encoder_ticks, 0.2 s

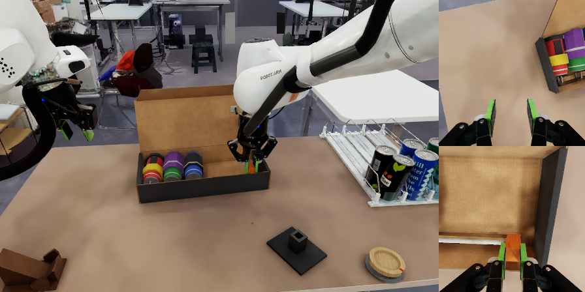R joints 10 22 22 -102 -9 123 29, 556 -93 63, -1 0 -100, 10 -99 0, 22. L joints -52 -23 42 -136 21 136 -12, 528 336 202, 33 -7 -94, -19 -98 0, 45. Camera -149 53 564, 85 -7 -52, -8 -100 0
2160,2302,2301,882,1949,3444,2381,22,1456,1785,2523,505,2292,3598,1908,45

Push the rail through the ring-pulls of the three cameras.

2168,2305,2300,888,1946,3441,2389,0,1456,1785,2523,505,2292,3598,1908,45
